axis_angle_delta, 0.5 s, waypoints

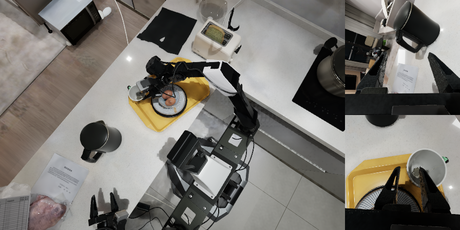R 480 -105 140, 40 65 -65, 88 -47 7, 29. L 322 316 228, 80 -54 -25, -48 -34 -81, 67. Camera 207 29 911, 13 -18 -98, -80 -59 0

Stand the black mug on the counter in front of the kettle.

right position: 0.1 0.8 0.0; rotation: 0.71 -0.38 -0.59 0.7; gripper: 2.8
left position: 0.0 0.0 0.0; rotation: 0.64 -0.73 0.22 0.1; gripper: 6.8
